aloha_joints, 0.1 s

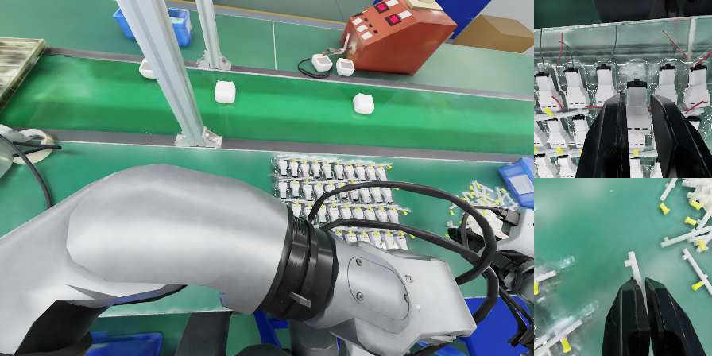R joints -2 -23 -52 -3 7 64 21, 181 -441 36, 54 -39 -75, -58 -82 0, 5. L joints -90 -8 -95 5 7 16 -73, 110 -121 56, -9 1 -100, 9 100 0, 16. Camera 153 1 377, 44 -8 -89, -5 -100 7
[-1.564, -0.136, -1.656, 0.090, 0.117, 0.279, -1.282, 0.20, -0.040, -0.398, -0.909, -0.061, 0.127, 1.118, 0.366, 0.06]

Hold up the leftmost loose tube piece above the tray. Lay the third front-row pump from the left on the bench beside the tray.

[-1.563, -0.100, -1.659, 0.041, 0.119, 0.294, -1.280, 0.08, -0.030, -0.398, -0.888, -0.085, 0.130, 1.110, 0.385, 0.00]
